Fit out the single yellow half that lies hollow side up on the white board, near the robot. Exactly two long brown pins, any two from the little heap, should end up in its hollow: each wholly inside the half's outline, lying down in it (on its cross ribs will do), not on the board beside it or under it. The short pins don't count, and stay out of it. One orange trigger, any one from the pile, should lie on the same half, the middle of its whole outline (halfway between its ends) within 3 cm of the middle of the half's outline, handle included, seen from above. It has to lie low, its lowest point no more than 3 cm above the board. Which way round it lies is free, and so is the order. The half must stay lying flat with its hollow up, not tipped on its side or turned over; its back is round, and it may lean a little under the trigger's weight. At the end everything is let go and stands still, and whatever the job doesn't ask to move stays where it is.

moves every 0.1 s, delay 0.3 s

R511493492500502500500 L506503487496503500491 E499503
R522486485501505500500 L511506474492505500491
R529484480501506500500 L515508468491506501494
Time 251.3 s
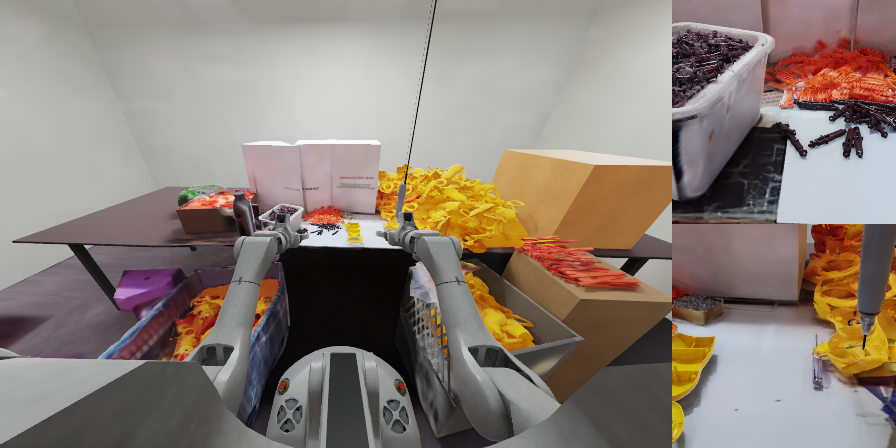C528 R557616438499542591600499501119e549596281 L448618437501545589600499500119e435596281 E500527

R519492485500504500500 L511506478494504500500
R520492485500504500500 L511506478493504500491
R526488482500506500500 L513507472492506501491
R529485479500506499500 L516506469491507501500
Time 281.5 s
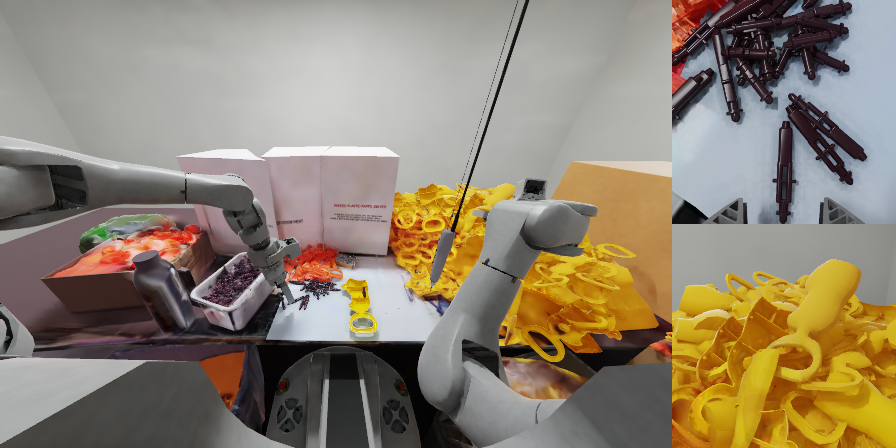C528 R630567391546535582587499451119e538583289 L459634370515598512559501419036e401503310 E500527

L508499506498500503500
L508501506498501503500
L504502500
L504502499498500502493
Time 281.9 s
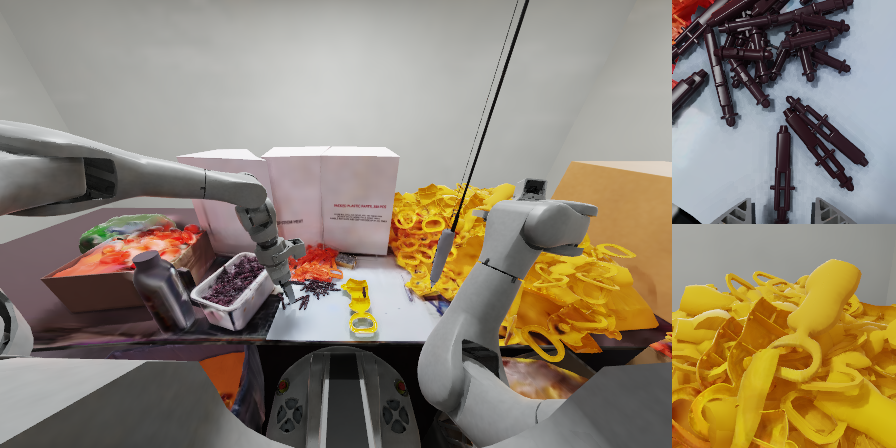C528 R630567391546535582587499451119e538583289 L460635370510599508558501418029e408502315 E500527

L503503501497500503493e520494509
L506503502497500503500e525492511
L508501504
L507503503499501501500
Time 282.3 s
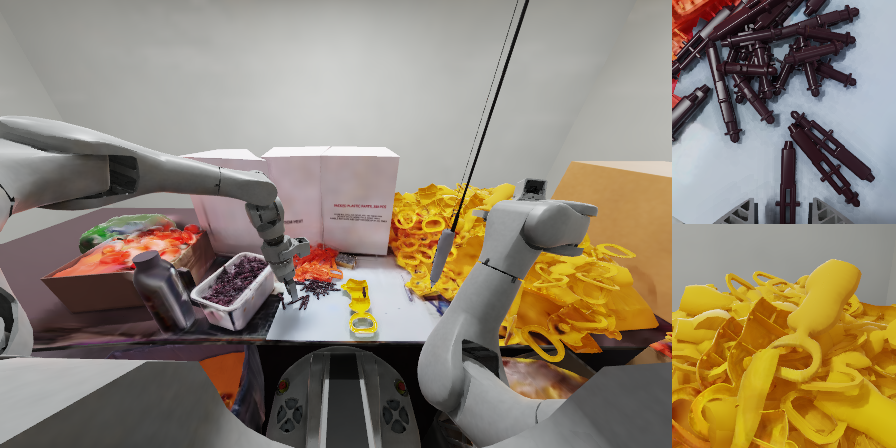C528 R630567391546535582587499451119e538583289 L461636372507600506557501418024e414501318 E500527

L504505500498500502500
L502505500
L501504498
L501504498e507495501
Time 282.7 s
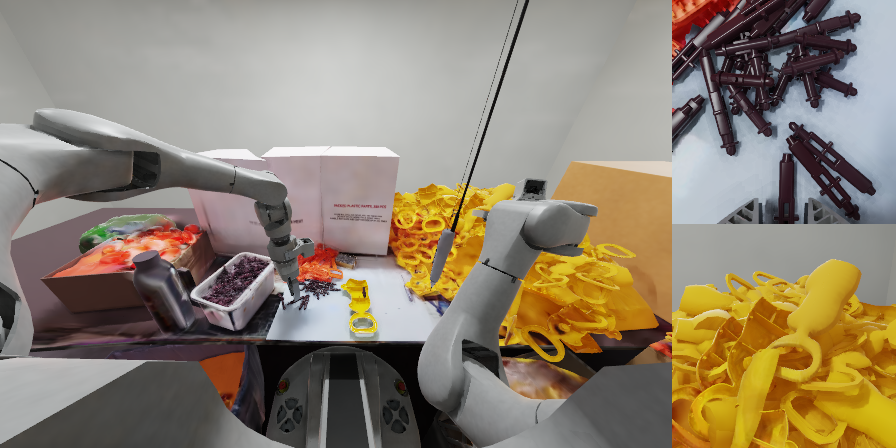C528 R630567391546535582587499451119e538583289 L463637373504600504557501418022e421499321 E500527

L501503498e507494501
L504500502
L503501500
L502503498
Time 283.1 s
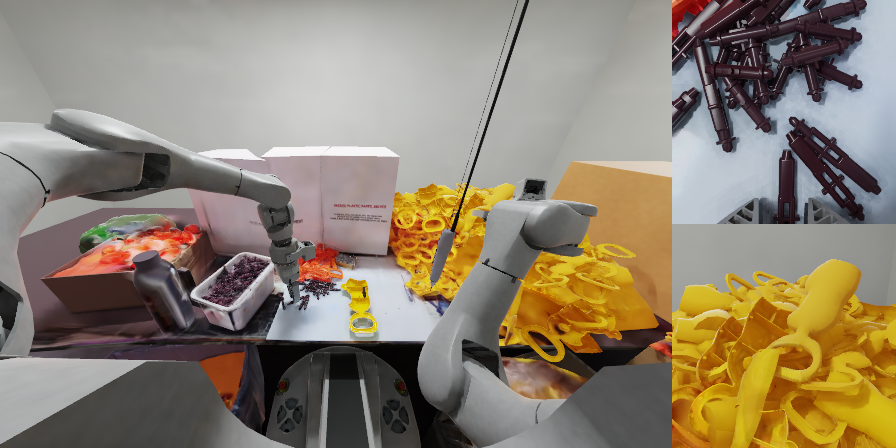C528 R630567391546535582587499451119e538583289 L463639373502600503557501418022e424500323 E500527

L502503498
L501503498
L501504498
L501504499e505497501
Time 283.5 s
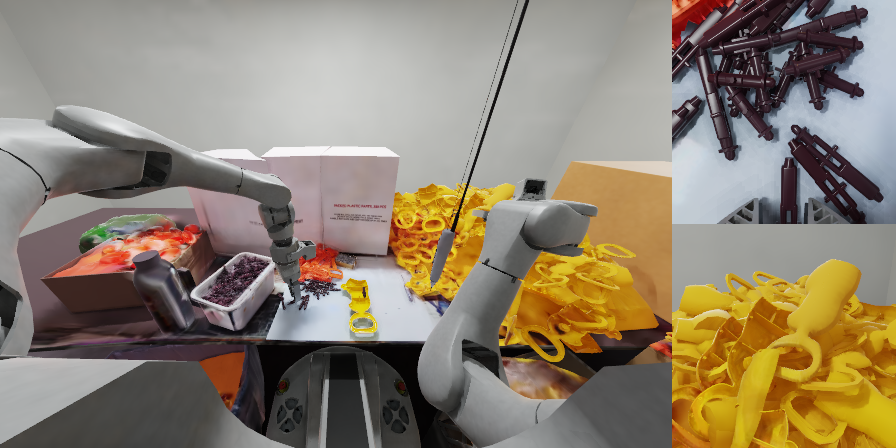C528 R630567391546535582587499451119e538583289 L463639373502600504556502417022e424499323 E500527

L501504499e505497501
L500500500
L500500500
L501499501
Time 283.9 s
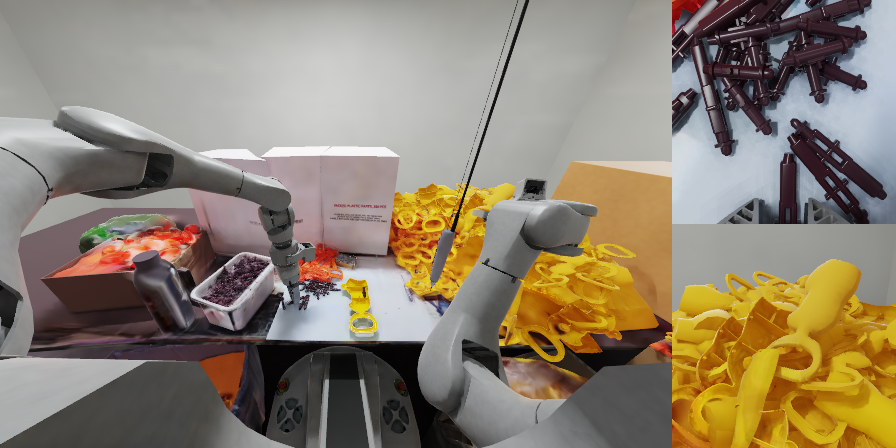C528 R630567391546535582587499451119e538583289 L463640373502600503557501418022e425499323 E500527

L501498501
L501499501501500500489
L501500501501500500489
L502500500500500500490
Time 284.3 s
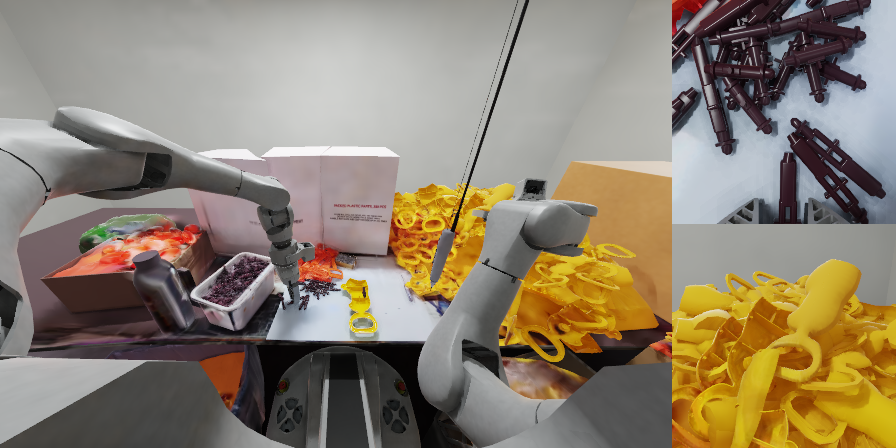C528 R630567391546535582587499451119e538583289 L462640373503600503557501418022e424499323 E500527

L503499500
L503499500
L502499499
L502500499
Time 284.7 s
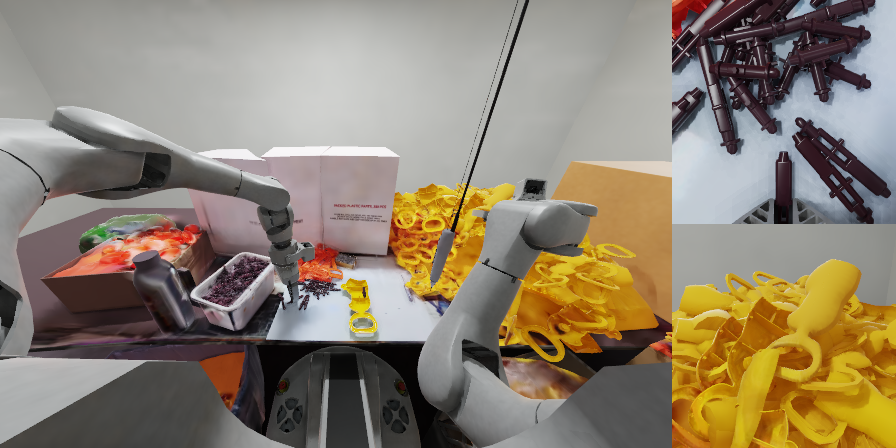C528 R630567391546535582587499451119e538583289 L462640373502600504557502418005e424499323 E500527

L502500499
L502484499
L502468499
L502459499
L501459500
L502475500e503481494
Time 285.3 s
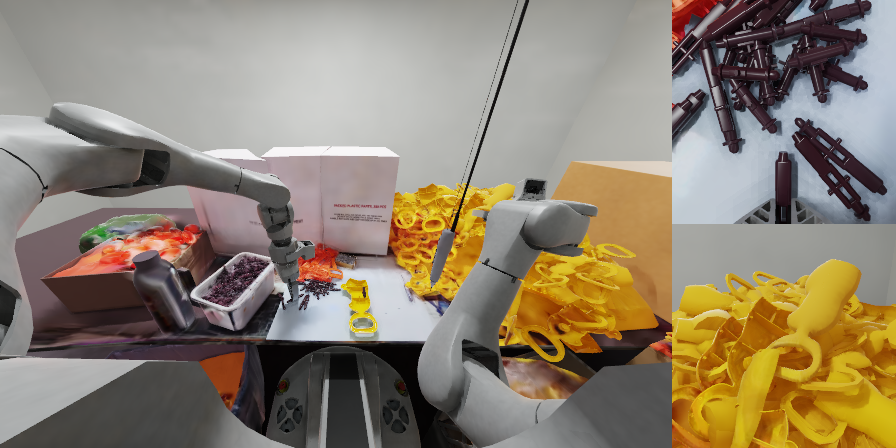C528 R630567391546535582587499451119e538583289 L462637373502600504556502417004e424497322 E500527

L502490499e504490498
L503497499
L503499498
L503500497
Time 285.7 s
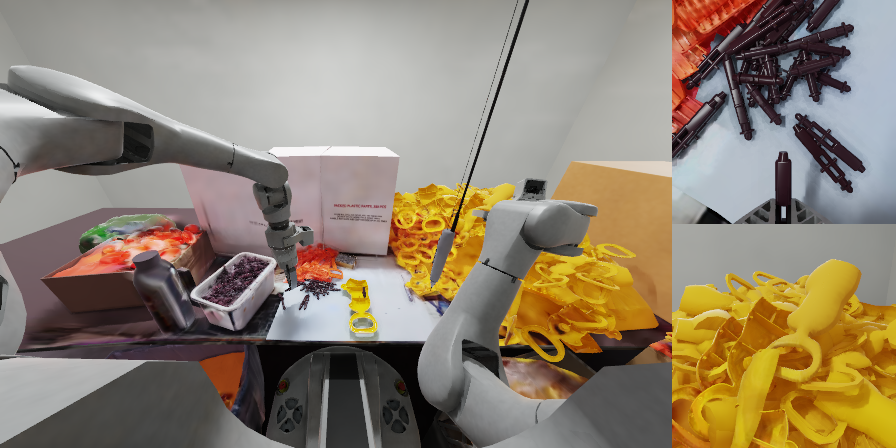C528 R630567391546535582587499451119e538583289 L462625373502600504557502418004e423490319 E500527

L503500497
L503500498
L503500498
L503500498
L502500498
L502500498
L502500498
L502500498
L502500498
L502500499
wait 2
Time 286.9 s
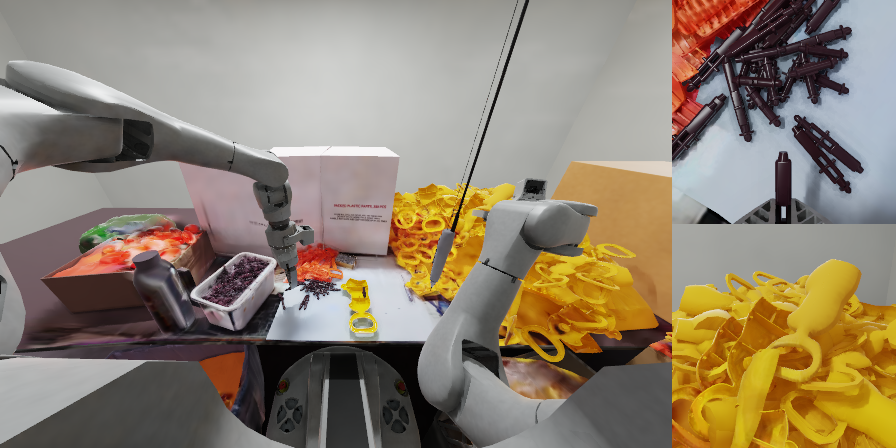C528 R630567391546535582587499451119e538583289 L462625373502600504556502417004e424489319 E500527

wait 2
L515501501498492499500
L528502502496485497500
L532503503496483497500
L531504503496482498500
L532503504497482497500e529504508
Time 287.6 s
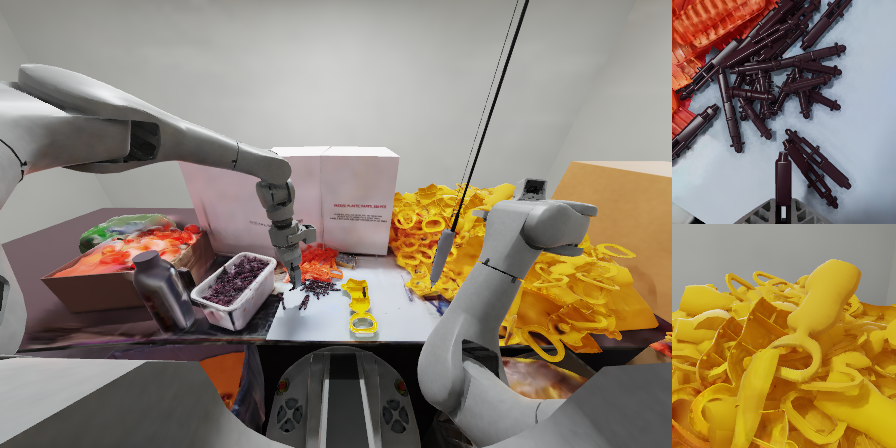C528 R630567391546535582587499451119e538583289 L467624373504600502563499422004e427490320 E500527

L532503505497482497500e528503506
L533500509499482497500
L533502508499483497500
L532503506498483496500
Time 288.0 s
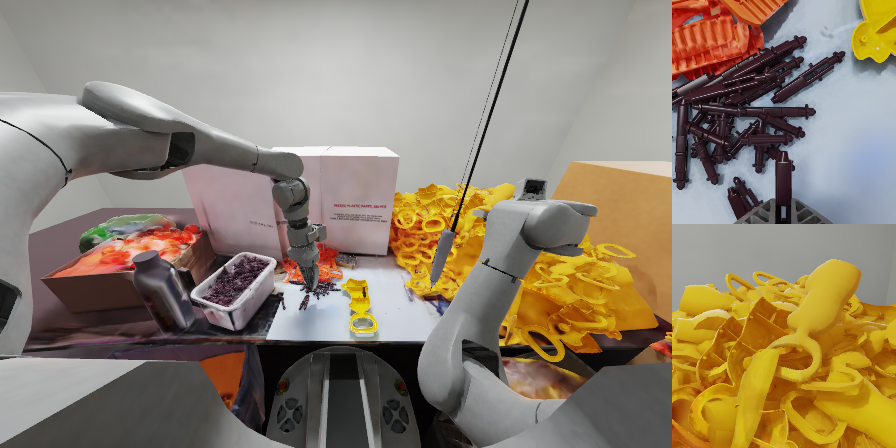C528 R630567391546535582587499451119e538583289 L481625373510600497581491442004e436493324 E500527

L533503506498482496500
L532504505499482496500
L532504505499482496500
L531504503499482496500e489513503
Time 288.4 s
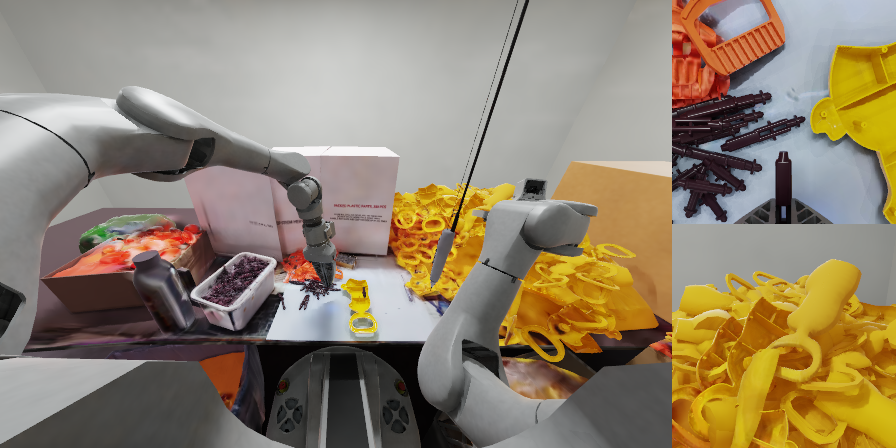C528 R630567391546535582587499451119e538583289 L495625375516599498592484465004e443495325 E500527

L527504503500484497500e482517503
L517506499499488497500
L512510499499492498500
L512510500499493498500
